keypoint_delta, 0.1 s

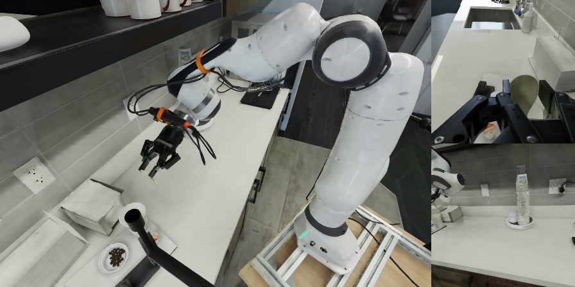R -214 481 402, -47 34 -82, -87 -5 48, 34. Camera 758, 0 67 74, 100 0 0

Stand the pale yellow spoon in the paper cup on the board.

R442506442469492514528497482
